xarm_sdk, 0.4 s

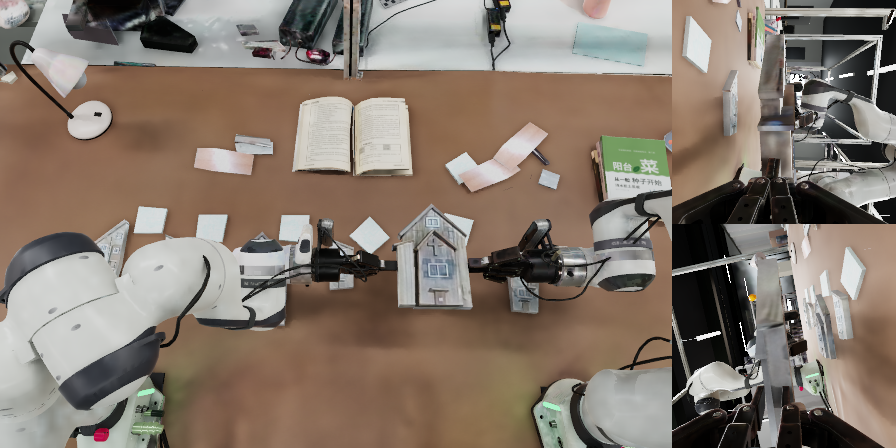R 295 -278 186, -1 100 -2, -16 -2 -99, 19. L 292 -98 179, 3 -100 -1, 3 -1 100, 0. Camera 1 4 1129, 38 2 -93, 3 -100 -1
right.set_servo_cartesian([295.4, -278.4, 185.6, -90.9, 9.1, 0.5])
right.set_gripper_position(185)
left.set_servo_cartesian([291.7, -97.9, 179.2, 90.8, 1.6, 1.6])
left.set_gripper_position(1)

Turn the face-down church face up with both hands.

right.set_servo_cartesian([290.6, -270.0, 154.2, -104.6, 7.9, 1.5])
right.set_gripper_position(183)
left.set_servo_cartesian([288.3, -112.1, 148.7, 105.0, 0.2, 1.5])
left.set_gripper_position(2)
